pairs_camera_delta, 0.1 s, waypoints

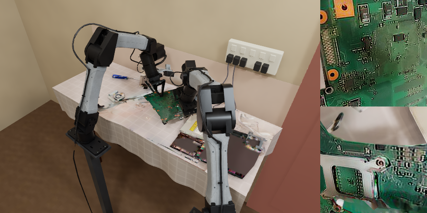R 96 5 1081, -16 48 86, 38 84 -39, 88. L -11 -68 1163, 29 90 33, 33 23 -92, 88. Camera 783, 0 -76 -64

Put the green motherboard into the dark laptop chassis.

R: position x=+21 y=-39 z=-34 rotation rx=+10.3 ry=-4.1 rz=-1.9 grip=+1 | L: position x=+19 y=+28 z=-51 rotation rx=-7.6 ry=-3.1 rz=-2.5 grip=-1
